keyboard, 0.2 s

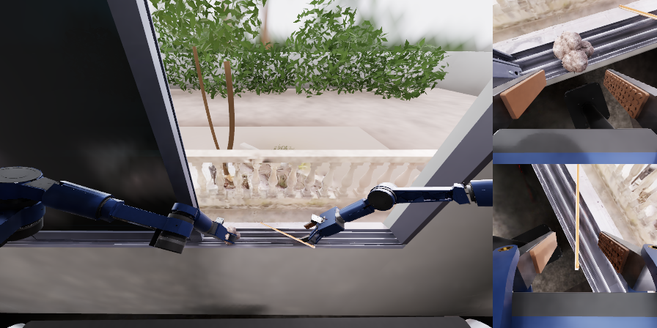R 249 655 417, -45 87 22, 44 0 90, 58. L -95 646 389, 20 92 33, 94 -8 -34, 75. Base. Camera 757, 0 57 82, 100 0 0

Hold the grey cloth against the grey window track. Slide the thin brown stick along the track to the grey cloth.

R> f3 w1 x1 L> f4 w3
